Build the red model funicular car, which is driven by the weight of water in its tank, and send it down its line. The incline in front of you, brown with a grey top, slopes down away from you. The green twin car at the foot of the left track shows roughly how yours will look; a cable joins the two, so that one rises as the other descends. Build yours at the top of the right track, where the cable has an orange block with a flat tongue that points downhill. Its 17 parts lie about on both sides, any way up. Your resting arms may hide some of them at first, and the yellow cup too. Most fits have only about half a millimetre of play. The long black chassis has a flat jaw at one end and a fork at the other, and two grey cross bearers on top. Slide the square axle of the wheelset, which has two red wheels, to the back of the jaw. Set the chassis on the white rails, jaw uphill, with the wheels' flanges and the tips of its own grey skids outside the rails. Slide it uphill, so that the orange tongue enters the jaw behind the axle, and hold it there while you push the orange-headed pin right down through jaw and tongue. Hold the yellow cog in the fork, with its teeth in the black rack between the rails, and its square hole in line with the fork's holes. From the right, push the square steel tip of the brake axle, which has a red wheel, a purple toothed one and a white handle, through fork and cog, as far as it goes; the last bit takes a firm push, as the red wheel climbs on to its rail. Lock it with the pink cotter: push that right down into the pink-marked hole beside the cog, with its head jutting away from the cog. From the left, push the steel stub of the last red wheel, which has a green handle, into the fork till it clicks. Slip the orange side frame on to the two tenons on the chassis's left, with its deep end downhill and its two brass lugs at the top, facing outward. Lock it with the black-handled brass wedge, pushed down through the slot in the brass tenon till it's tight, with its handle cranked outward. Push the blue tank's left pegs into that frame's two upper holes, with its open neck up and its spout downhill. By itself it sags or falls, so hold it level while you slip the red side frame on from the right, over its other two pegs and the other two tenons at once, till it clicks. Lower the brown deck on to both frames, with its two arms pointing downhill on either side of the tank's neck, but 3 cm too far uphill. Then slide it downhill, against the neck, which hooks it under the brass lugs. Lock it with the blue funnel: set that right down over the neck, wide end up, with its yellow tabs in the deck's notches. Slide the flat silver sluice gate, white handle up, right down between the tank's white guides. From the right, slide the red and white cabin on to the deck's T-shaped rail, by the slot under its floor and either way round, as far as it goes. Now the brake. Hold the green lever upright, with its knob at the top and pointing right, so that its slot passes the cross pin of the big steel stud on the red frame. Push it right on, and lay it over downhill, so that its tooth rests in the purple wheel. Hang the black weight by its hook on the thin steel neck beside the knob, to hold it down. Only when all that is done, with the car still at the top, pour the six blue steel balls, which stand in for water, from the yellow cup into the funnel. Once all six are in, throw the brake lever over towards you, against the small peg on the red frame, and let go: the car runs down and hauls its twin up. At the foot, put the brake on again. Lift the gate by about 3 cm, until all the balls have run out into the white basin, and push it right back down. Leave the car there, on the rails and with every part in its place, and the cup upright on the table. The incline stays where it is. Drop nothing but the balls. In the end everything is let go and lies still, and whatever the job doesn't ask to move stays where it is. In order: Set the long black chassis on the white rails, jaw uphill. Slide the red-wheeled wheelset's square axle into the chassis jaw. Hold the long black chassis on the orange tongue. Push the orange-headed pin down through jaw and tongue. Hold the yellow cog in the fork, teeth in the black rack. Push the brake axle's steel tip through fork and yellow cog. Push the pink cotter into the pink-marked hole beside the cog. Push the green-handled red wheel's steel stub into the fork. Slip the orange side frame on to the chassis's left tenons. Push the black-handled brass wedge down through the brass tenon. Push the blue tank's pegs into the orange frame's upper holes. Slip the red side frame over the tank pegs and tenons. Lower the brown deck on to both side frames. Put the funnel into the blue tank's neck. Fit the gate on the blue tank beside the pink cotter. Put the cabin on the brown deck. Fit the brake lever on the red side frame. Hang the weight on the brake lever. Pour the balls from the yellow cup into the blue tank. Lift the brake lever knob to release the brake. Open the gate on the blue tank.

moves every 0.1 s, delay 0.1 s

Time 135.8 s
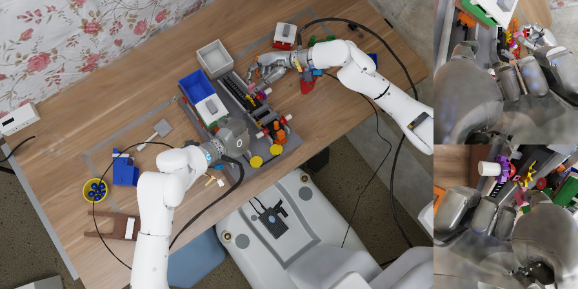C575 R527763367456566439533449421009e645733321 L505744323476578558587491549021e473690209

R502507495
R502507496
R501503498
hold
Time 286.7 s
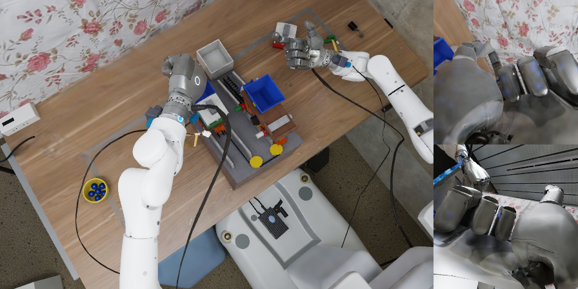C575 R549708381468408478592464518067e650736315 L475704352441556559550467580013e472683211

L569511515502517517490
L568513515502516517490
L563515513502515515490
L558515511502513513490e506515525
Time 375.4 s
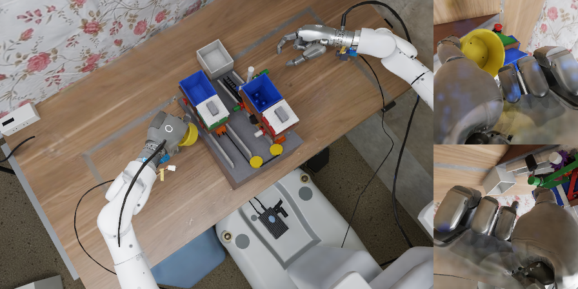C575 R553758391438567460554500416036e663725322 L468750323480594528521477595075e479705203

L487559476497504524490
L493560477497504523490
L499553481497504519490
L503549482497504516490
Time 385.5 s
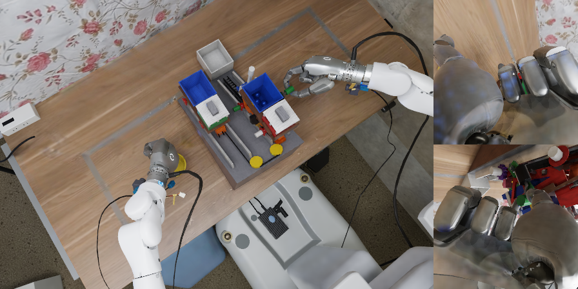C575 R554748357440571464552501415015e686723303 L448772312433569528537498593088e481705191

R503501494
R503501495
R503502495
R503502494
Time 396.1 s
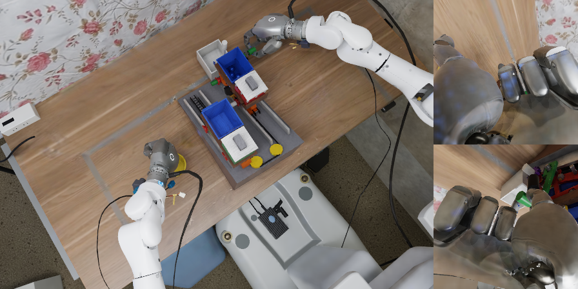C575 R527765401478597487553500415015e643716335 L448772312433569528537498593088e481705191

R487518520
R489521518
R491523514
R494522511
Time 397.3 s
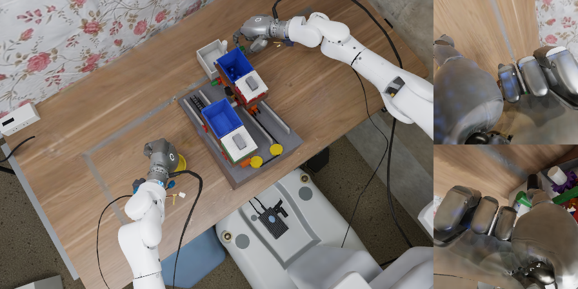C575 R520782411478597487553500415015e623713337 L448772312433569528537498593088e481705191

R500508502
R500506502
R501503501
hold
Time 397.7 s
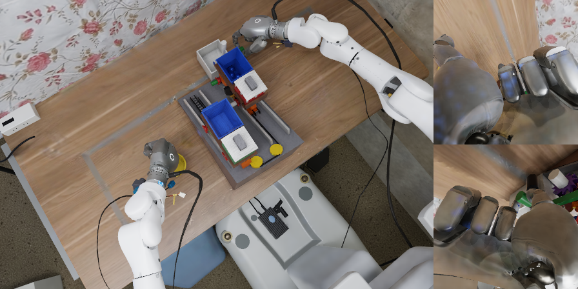C575 R520784411478597487553500415015e620713337 L448772312433569528537498593088e481705191

hold
hold
R501501501500501500514
R501501501500501500505
hold
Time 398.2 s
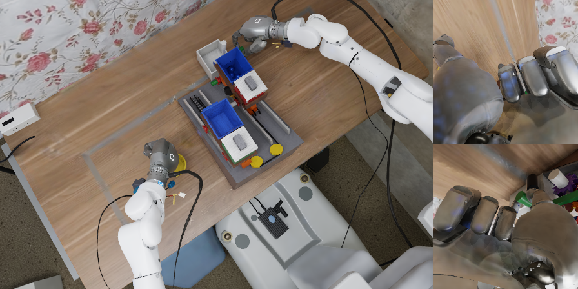C575 R520784411478597487552500415017e620713337 L448772312433569528537498593088e481705191

hold
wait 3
R500500500500500500517
R500500500500500500517
R500500500500500500508
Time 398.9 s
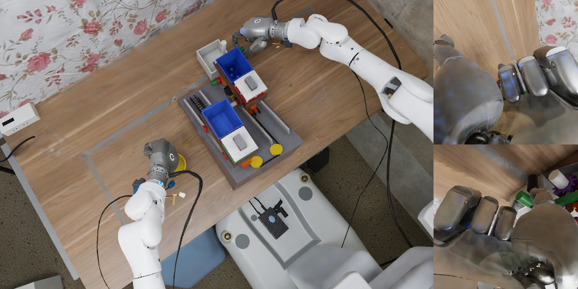C575 R520784411478597487552500415027e621713337 L448772312433569528537498593088e481705191

hold
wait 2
R504492503500500500506
R508484505500500500506
R517479513
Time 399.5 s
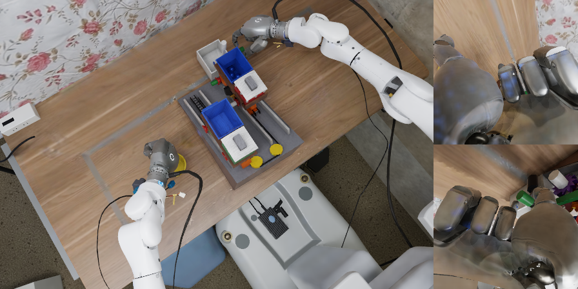C575 R521783412478597487552500415035e622712337 L448772312433569528537498593088e481705191

R524479517
R515482512
R499482505
R484473495
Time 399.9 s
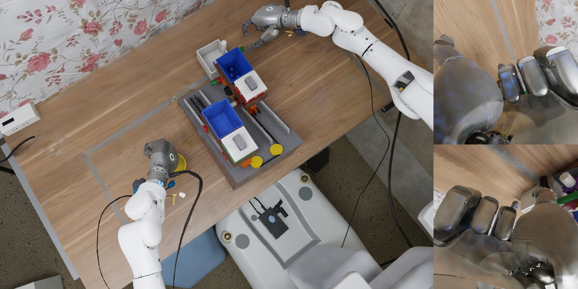C575 R528776417479597487552500414036e627710339 L448772312433569528537498593088e481705191

R480462494501499500500
R473447489
R471439486
R470441479501499502496
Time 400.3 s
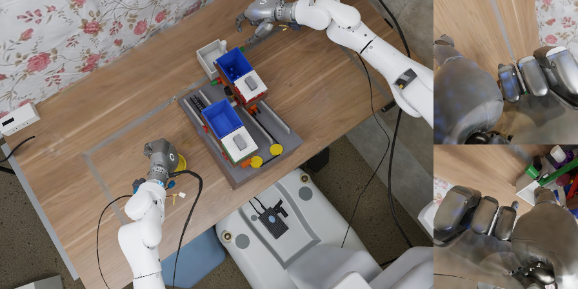C575 R521762414480597487552499414036e627709340 L448772312433569528537498593088e481705191

R471446475
R476459471
R478466469499498502500
R484477472
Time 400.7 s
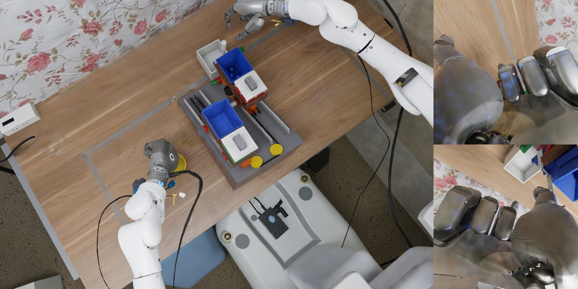C575 R512744404479597487552500415034e627708340 L448772312433569528537498593088e481705191

R488485475e495508495
R492492483e496508496
R493494487
R497497495
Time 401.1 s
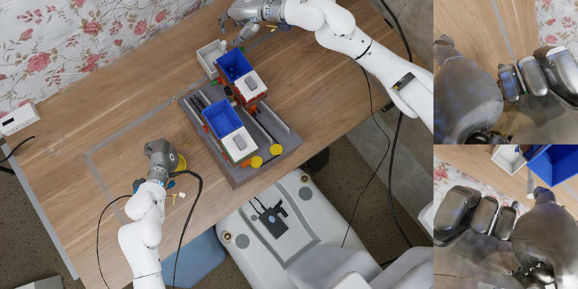C575 R508738397478597486553500415034e626710339 L448772312433569528537498593088e481705191

R498499497
R499500498
R499500498
R499500498
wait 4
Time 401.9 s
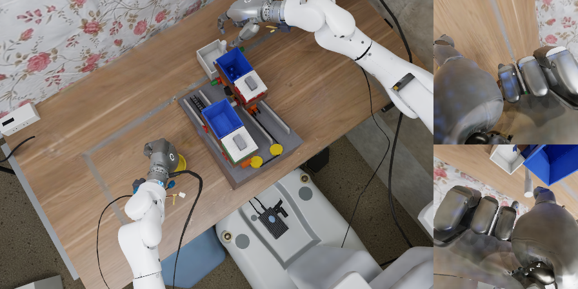C575 R507737396478596486553500415034e626710339 L448772312433569528537498593088e481705191

hold
R497507498
R496513497500499500500
R496515497
R498512498
R498509498
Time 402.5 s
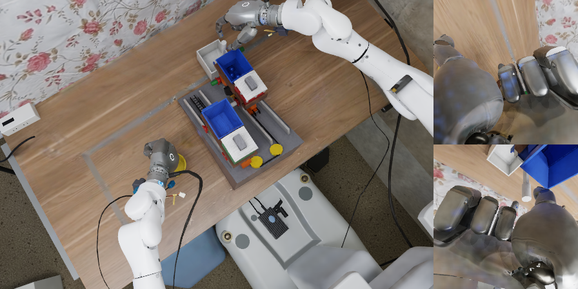C575 R506741395478596486554500416034e625711338 L448772312433569528537498593088e481705191

R498509499
R498509499
R498509499
R498508499
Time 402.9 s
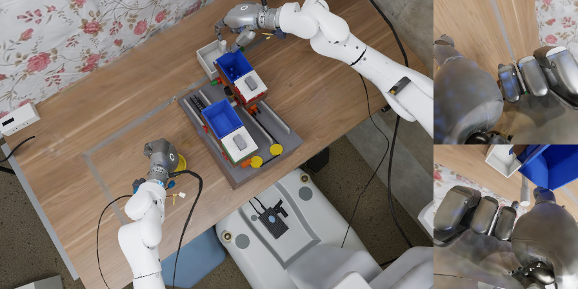C575 R505744394478596486554500416034e625712338 L448772312433569528537498593088e481705191

R499505499500500499491
R499502500500500499491
R498500500500500500488
R498499501501500500491
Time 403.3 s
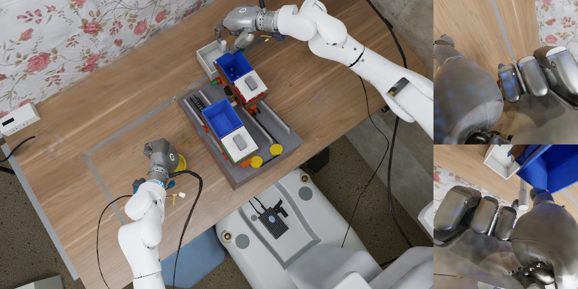C575 R505746394478597485554499416019e624712337 L448772312433569528537498593088e481705191

R498499501501500500483
R499499500500500500487
R499499500500499500489
R499499500500499500489
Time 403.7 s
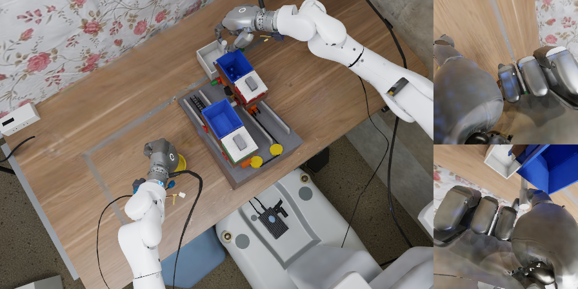C575 R505746394478597486554500416014e624712337 L448772312433569528537498593088e481705191

R500499500500500500489
hold
hold
hold
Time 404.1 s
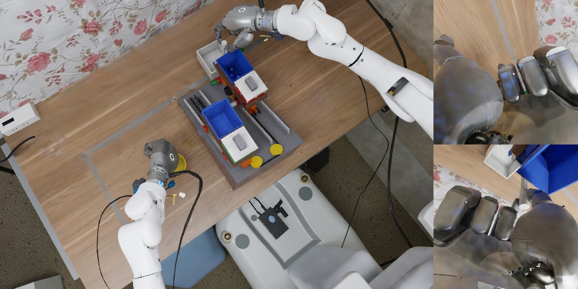C575 R504746394478597486554500416014e624712338 L448772312433569528537498593088e481705191

hold
R500496500
R500492500
R500489500
R500487501
R500486501
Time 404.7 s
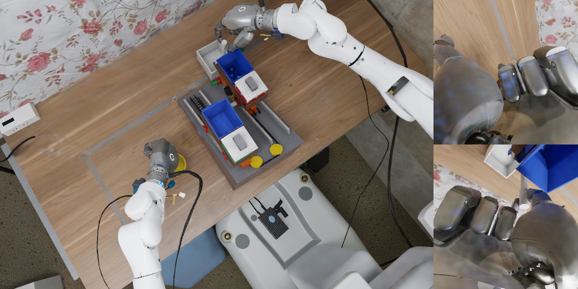C575 R505744393479597486554499416014e624712338 L448772312433569528537498593088e481705191

R500486501
R499486501
R499486502
R499489502
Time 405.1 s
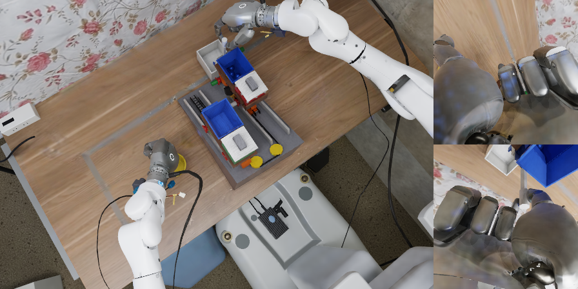C575 R505740393479597486554499416014e623710339 L448772312433569528537498593088e481705191

R499493501
R500495501
R500496501
R500498502
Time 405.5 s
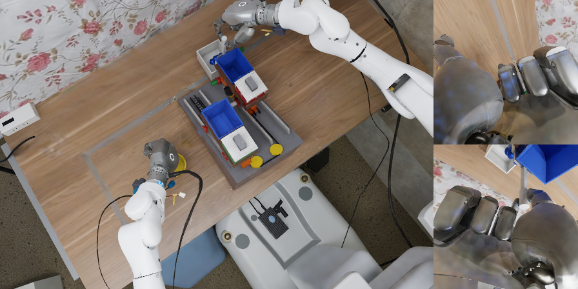C575 R504738393479597486554499416014e623710339 L448772312433569528537498593088e481705191

R500498502
R500498502
hold
hold
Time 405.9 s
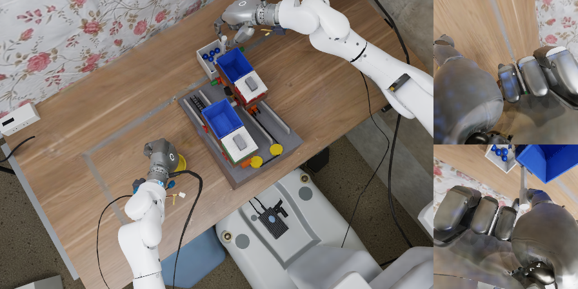C575 R504738393479597486554499416013e623710339 L448772312433569528537498593088e481705191

hold
hold
hold
hold
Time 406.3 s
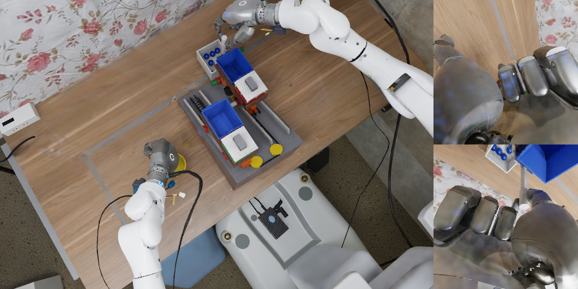C575 R504738393479597486554499416013e623709339 L448772312433569528537498593088e481705191

hold
hold
hold
hold
